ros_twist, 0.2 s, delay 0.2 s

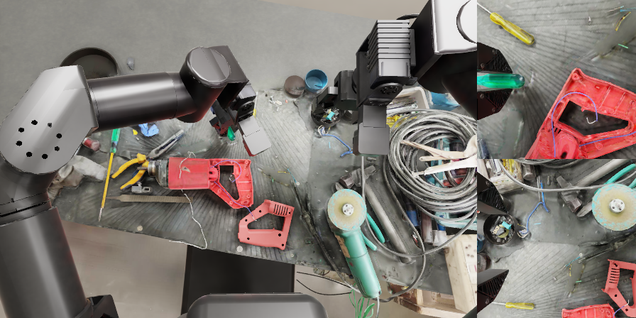R 454 -168 214, 0 0 -100, 0 100 0, 70. L 454 72 55, -5 8 -100, -54 84 10, 18. Camera 215 24 866, 19 2 -98, 9 -100 0

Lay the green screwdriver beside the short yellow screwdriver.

right_twist: {linear: {x: 0.000, y: 0.000, z: 0.000}, angular: {x: 0.00, y: 0.00, z: 0.00}}
right_gripper: {position: 0.070}
left_twist: {linear: {x: 0.007, y: 0.001, z: -0.021}, angular: {x: 0.01, y: -0.02, z: -0.71}}
left_gripper: {position: 0.004}
